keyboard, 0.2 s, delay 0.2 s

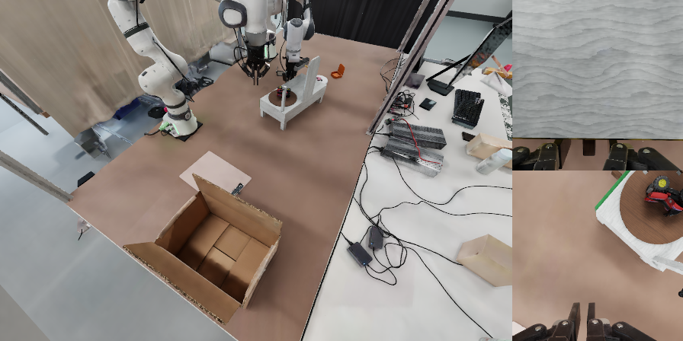R -9 547 920, 0 100 1, 100 1 -5, 12. L 209 772 1279, -1 100 0, -71 0 -70, 40. Camera 864, -1 81 58, 100 2 0

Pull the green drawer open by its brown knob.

R> d12 f10 w25 i1 e15 z28 L> a3 r28 w4 x1
